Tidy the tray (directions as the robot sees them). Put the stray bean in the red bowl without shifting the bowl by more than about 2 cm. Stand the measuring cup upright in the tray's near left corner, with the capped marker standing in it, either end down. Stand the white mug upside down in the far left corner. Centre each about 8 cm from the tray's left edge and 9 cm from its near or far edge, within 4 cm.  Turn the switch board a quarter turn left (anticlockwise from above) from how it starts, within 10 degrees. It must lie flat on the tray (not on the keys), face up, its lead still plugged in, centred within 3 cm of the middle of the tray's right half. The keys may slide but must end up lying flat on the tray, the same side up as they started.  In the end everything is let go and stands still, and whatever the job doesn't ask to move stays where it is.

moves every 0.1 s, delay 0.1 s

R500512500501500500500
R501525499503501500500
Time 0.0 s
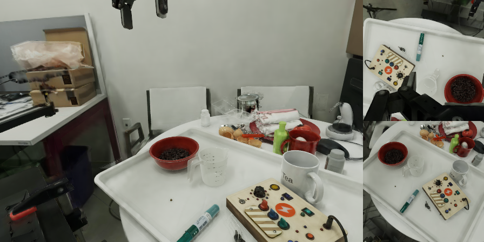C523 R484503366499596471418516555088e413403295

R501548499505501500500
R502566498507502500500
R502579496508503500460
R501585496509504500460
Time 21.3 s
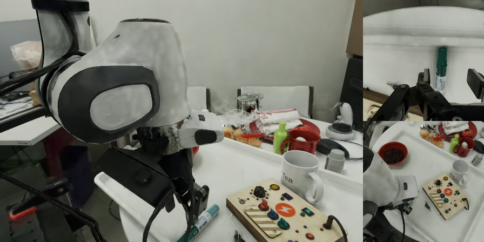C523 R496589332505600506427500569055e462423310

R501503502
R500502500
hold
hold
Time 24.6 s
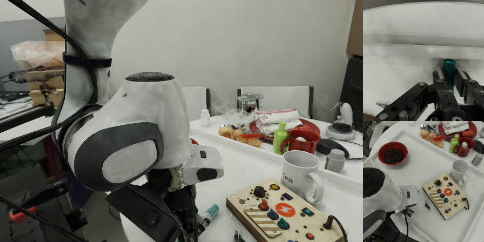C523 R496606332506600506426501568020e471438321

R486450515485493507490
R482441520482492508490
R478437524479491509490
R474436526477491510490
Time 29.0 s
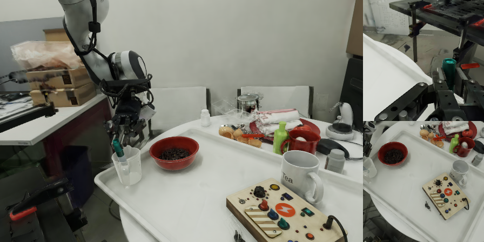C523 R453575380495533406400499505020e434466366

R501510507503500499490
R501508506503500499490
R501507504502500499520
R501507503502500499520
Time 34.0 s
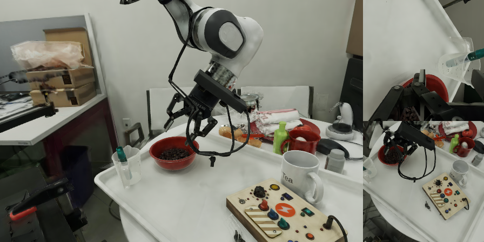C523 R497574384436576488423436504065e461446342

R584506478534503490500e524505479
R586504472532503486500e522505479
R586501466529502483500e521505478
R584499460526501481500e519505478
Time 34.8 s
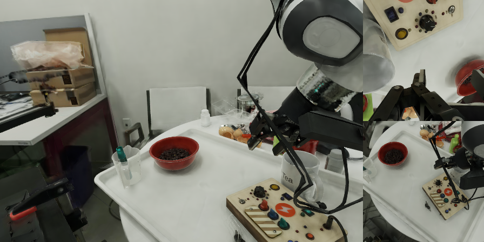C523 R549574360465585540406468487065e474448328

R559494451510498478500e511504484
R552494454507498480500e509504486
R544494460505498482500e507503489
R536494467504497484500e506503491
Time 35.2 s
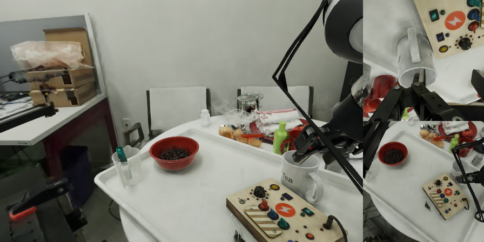C523 R568571342485586549401489489065e477448322

R527496475502497487500e504503494
R519497485501496490500e502502497
R511499494500496493500e501502500
R506500500500495495500
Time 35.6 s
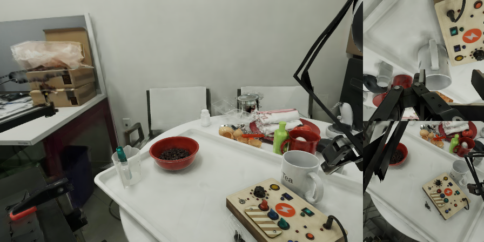C523 R573570337492586550401496490065e479448320

R504500502500495496500
R503501502500496497500
R503501502500496497500
R503500502500496497500
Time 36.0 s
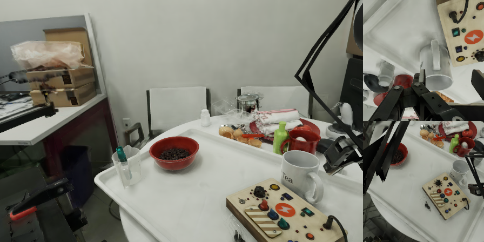C523 R573570337492586550401497489065e479448320

R503500502500497497500
R502500501500498498500
hold
hold
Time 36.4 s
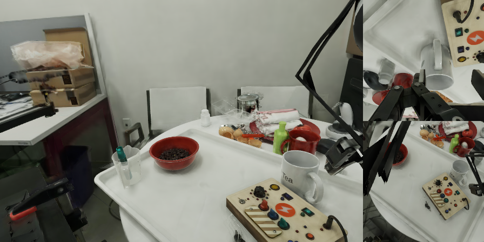C523 R574570337493586550401500486065e479449320

hold
hold
hold
hold
hold
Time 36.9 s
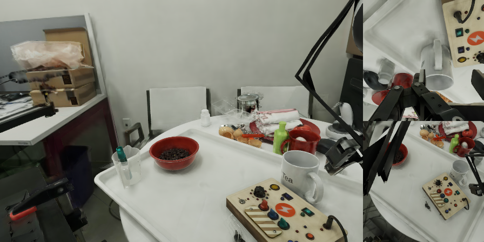C523 R574570337493586550401500486065e479449320

R499510505500500500480
R499521512500499500480
R499532518500499500484
R499540523500499500494
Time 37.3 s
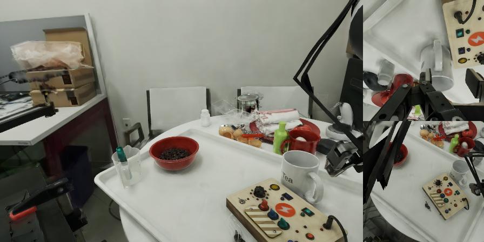C523 R573575340493586550401500486045e480452322

R500544524
R502544524
R503542524500498500500
R504540523
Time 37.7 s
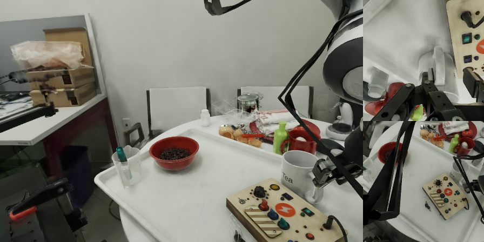C523 R572588347492587549401499485045e481460324

R504533520
R504526516
R505515510
R505506506
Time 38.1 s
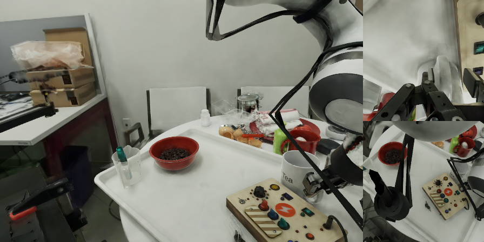C523 R572596350491587548401499483045e483466326

R505500504
R504498503
R503498503
R502499502
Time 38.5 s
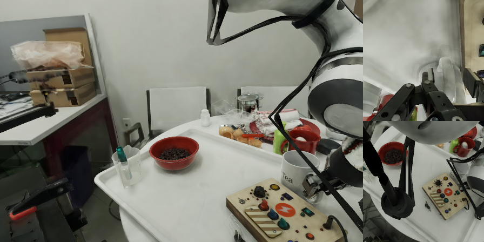C523 R572597351492587548401500483045e483468326

R502499502501501501460
R501499501501501501460
R501499501501501501460
R500500500500501501469
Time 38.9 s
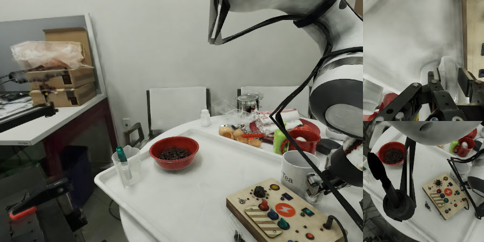C523 R573596351492586550401500484021e483468325

R499500500500501501479
R499500500500500500484
R499500500500500500484
R499500500500500500484
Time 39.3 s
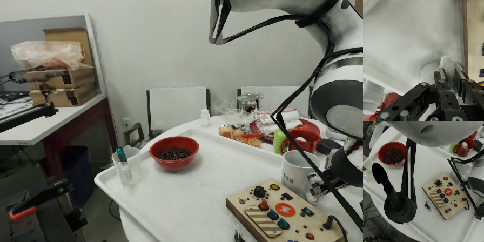C523 R573596351492586550401500484016e483467325

R499487500499502502490
R498474501498503503490
R496457502496509509490
R494441505494514514490
R486440511492519520490
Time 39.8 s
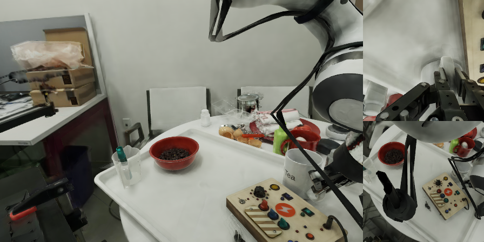C523 R574592351491588547400494493016e482465326

R477445517492523524490
R470460520491526527490
R465473521490527529490
R464481520489527530490
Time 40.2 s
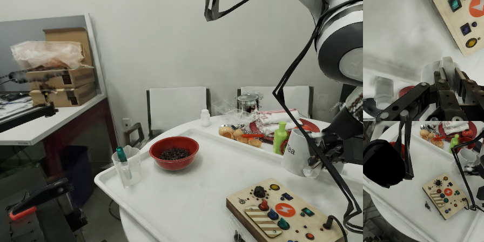C523 R569580359480588543408468524016e479460329

R466483520489527530490
R470482520489527529490
R472483520488528529490
R474484520488527529490
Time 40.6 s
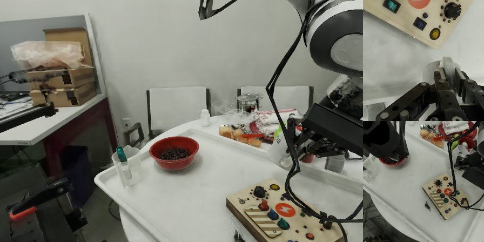C523 R561578365469585542429450549016e478460331

R474485521487527530490
R474486521487526530490
R474487521487526529490
R474487522488527529490
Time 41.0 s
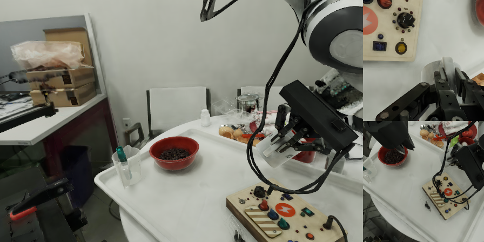C523 R553576372456579543468442575016e478462332

R474486524488527529490
R474484527489528530490
R474483528490528530490
R474483529490528530490
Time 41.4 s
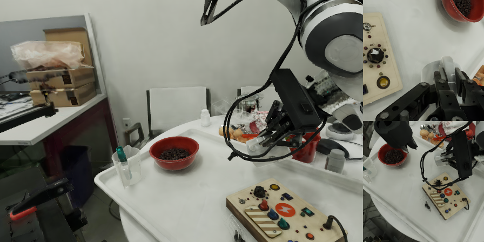C523 R546575379449571548507449585016e478464333

R474483529490528530490
R473483528490528530490
R472482528491529530490
R470482527491529530490
